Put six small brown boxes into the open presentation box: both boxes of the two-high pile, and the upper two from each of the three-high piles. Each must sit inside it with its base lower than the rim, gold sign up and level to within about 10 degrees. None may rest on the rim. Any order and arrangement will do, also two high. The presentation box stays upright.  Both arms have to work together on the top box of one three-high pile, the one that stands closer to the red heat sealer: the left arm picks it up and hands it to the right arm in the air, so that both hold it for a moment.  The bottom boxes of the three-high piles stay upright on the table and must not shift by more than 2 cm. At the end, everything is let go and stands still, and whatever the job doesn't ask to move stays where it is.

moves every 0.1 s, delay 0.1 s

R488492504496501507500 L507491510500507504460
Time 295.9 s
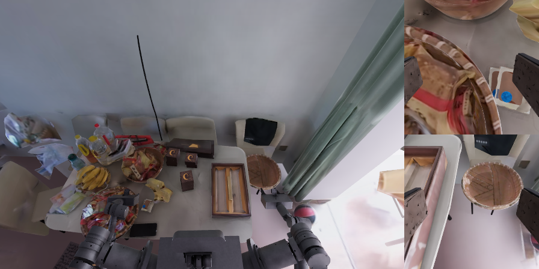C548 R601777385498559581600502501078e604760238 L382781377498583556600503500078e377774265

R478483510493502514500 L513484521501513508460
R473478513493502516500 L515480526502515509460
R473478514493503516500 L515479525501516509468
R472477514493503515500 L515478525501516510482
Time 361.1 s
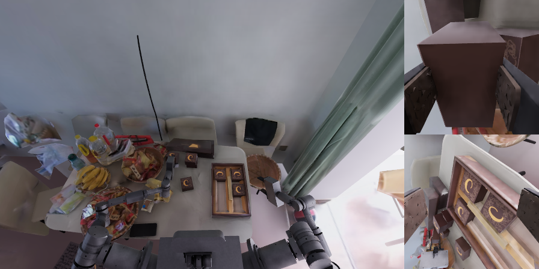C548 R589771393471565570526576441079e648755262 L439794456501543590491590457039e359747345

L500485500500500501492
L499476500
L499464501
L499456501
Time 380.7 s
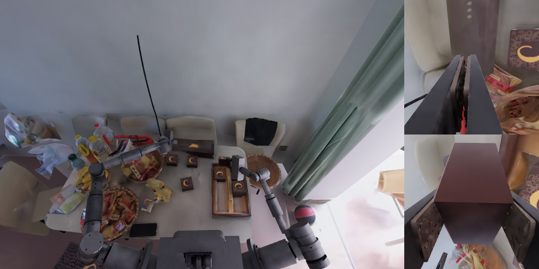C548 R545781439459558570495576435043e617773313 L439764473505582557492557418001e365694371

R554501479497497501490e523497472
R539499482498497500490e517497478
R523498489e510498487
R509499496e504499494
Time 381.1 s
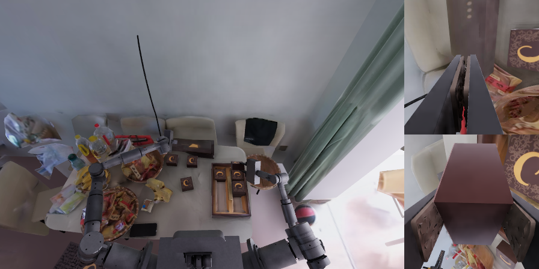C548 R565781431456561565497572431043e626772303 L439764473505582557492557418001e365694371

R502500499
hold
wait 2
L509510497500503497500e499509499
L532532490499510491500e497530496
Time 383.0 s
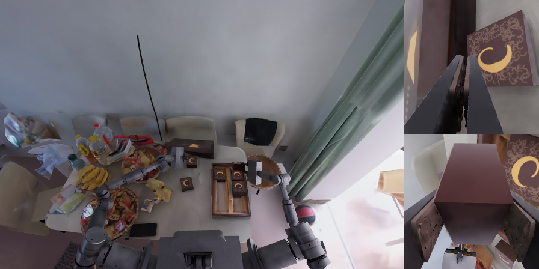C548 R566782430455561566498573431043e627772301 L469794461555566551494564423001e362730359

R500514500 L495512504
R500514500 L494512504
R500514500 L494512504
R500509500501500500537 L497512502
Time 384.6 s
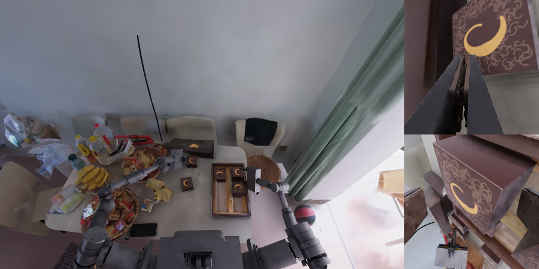C548 R565793421455563563498570429079e626773291 L466803463555566550494563423001e364733359

R500495497498500500500
R500493497
R501494497499500500500
R500494498498500501500
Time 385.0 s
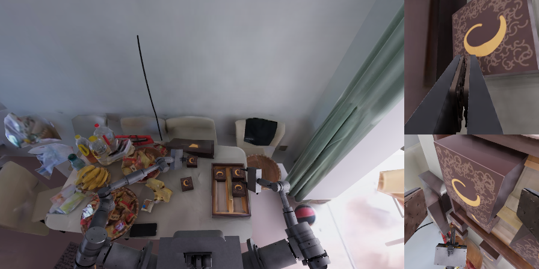C548 R566791419455565561498568427079e627773291 L466803463555566550494563423001e364733359

R500495498
R500495498
R500495498499501500500
R500496498
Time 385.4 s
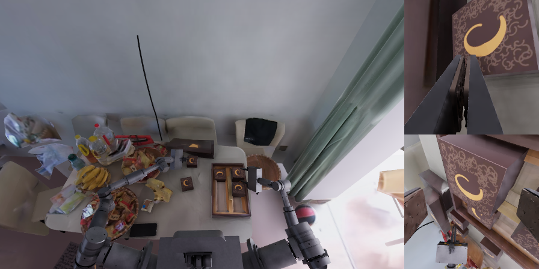C548 R566789418455566560498567425079e627772292 L466803463555566550494563423001e364733359

R500496499
R500497499499500500500
R500497499
R500497499
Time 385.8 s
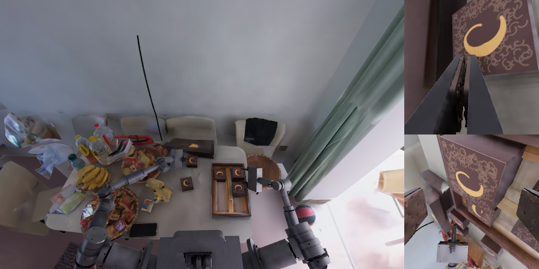C548 R565787418455567560498566425079e627772293 L466803463555566550494563423001e364733359

R500498499499500500500
R500498499
R500498499
R500498499
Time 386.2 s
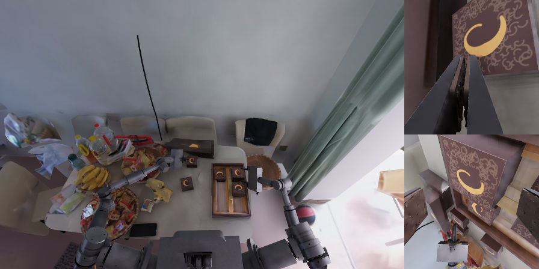C548 R565786417455567559498565424079e628772294 L466803463555566550494563423001e364733359

R500498499499500500500
R500498499
R500497500
R500498499
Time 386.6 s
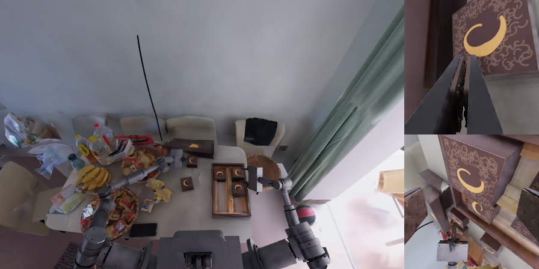C548 R566786417455568558498565424079e628772295 L466803463555566550494563423001e364733359

R500498499499500500500
R501498499
R500498500
hold
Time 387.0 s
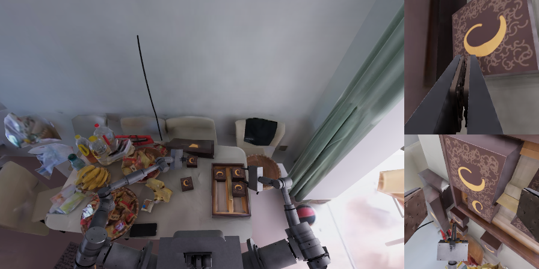C548 R566785417455568558498564423079e628772296 L466803463555566550494563423001e364733359

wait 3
R500490500
R500480500
R488477506502496499500
R475478512505492497500
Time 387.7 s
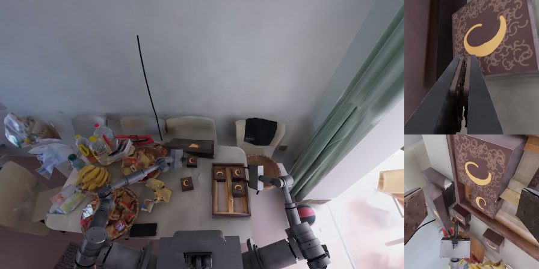C548 R565779417455568558499564423079e628771299 L466803463555566550494563423001e364733359

R471477514506491497500
R470476514505491497500
R483486508503495498500
R495495503
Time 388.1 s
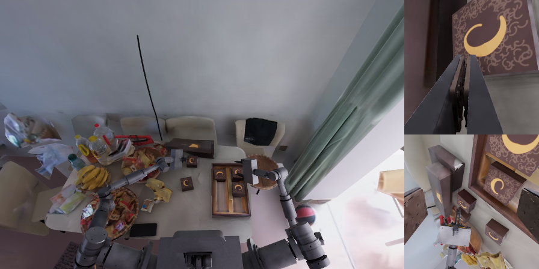C548 R553769422450565557510570429079e627770311 L466803463555566550494563423001e364733359

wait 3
L500501500
L500502500
L500503500
hold
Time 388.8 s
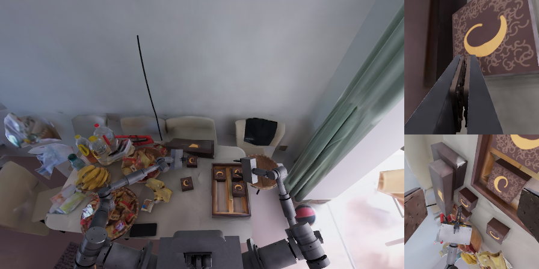C548 R553769422450565557510570429079e626770313 L466803463555566551494564423001e364733359

L500502499
L500502500
L500502500
hold
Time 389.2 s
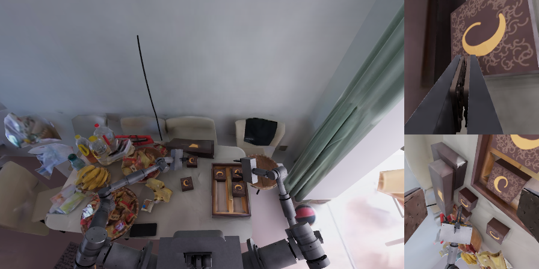C548 R553769422450565557510570429079e626770313 L466804463555566551494564423001e365733359

L500502500
L500503500
L499503500
L499502500
L500502500
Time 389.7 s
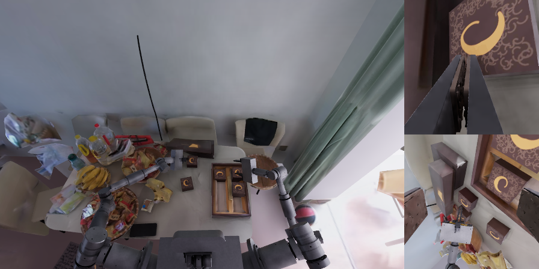C548 R553769422450565557510570429079e626770313 L466805464555566551495564423001e365734358

L500503499
L500500500
L500500500
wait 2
L500503500
L500504500
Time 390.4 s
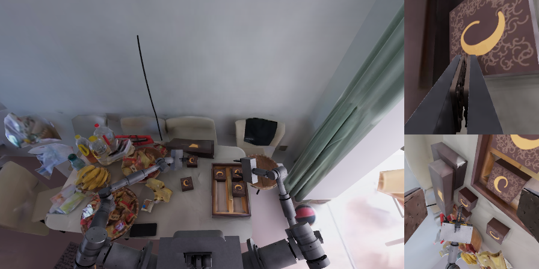C548 R553769422450565557510570429079e626770313 L466805464556565551495564423001e365734358

L498503499
L496502499
L495502500
L495502500
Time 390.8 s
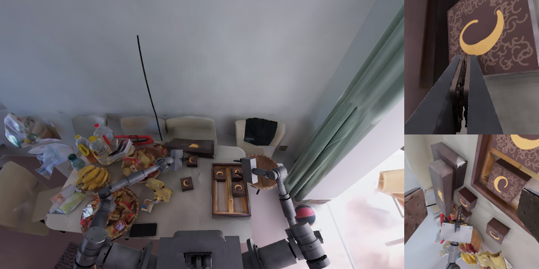C548 R553769422450565557510570429079e626770313 L466805464556565551495565424001e365734358

L495502499
L496502499
L496502499
L496502500
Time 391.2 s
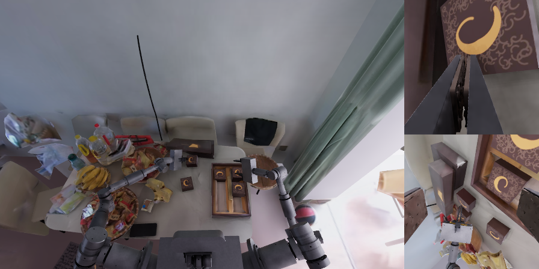C548 R553769422450565557510570429079e626770313 L464805464556565551495564424001e364734358

L496502500
L497501499
L498501499
L498501500
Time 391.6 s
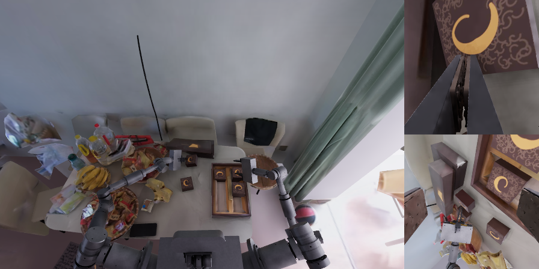C548 R553769422450565557510570429079e626770313 L463805464556565551495564424001e363734358

L497501500
L497501500
L497501500
L498501499
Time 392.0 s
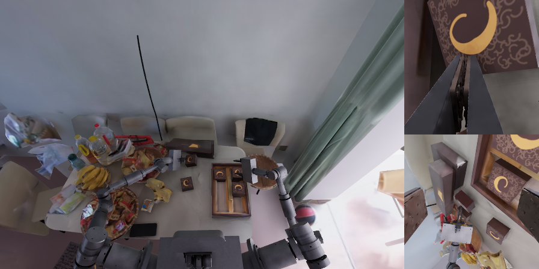C548 R553769422450565557510570429079e626770313 L462806464556566551495564423001e363734358

L497501500
L497501500
hold
hold
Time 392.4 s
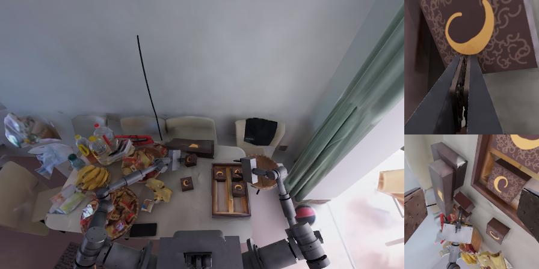C548 R553769422450565557510570429079e626770313 L461806464556566551495564423001e362734357

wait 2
R497501502500499500500e499500502
R488504506501496500500e496500506
R476508511502492500500e492500512
R464510516503488500500e487500519
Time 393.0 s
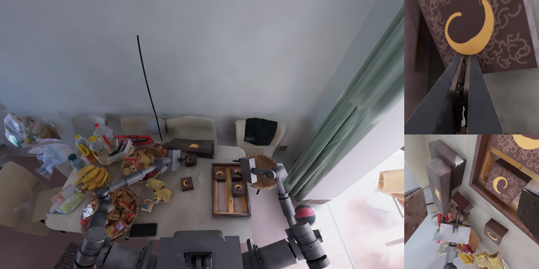C548 R550771424448565555514570430079e625770315 L461806464556566551495564423001e362734357

R454513520505485500500e483499524
R446515522506484500500e480497527
R441517522507483499500e478495530
R438520523509482498500e475493533
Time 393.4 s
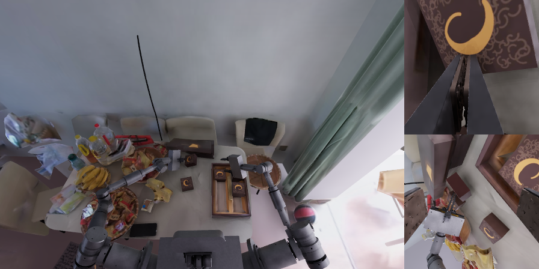C548 R529778432437562547530575441079e618769325 L461806464556566551495564423001e362734357

R438521522510483497500e474491532
R441524521510484496500e473489532
R445522521511485496500e472487532
R450522519511487495500e473486529
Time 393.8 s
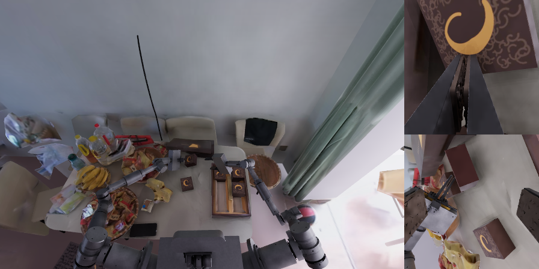C548 R504788442429558539546581464079e607765338 L461806464556566551495564423001e362734357

R458522519511488493500e474484527
R466519519511490493500e476484524
R473516518510493494500e479486519
R482513516508494494500e482488515
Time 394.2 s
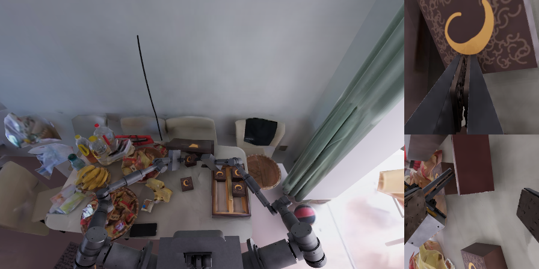C548 R487797450428559537558580487079e596759348 L461806464556566551495564423001e362734357

R488509511506496495500e487491511
R493504507504498498500e493495506
R497501502e498498502
hold
